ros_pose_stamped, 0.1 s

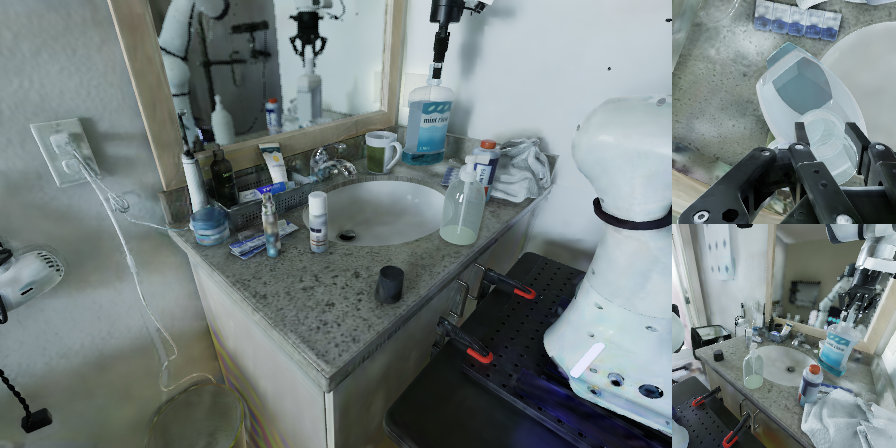R 525 -332 286, 0 4 -100, -47 88 3, 32. Camera 49 535 379, 61 -61 -50, -71 -70 -1
pose: {position: {x: 0.5247, y: -0.3318, z: 0.2857}, orientation: {x: -0.245, y: 0.969, z: 0.017, w: 0.005}}
gripper: {position: 0.0323}

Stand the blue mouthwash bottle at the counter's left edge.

pose: {position: {x: 0.4881, y: -0.2991, z: 0.2931}, orientation: {x: -0.232, y: 0.973, z: 0.003, w: 0.002}}
gripper: {position: 0.0000}
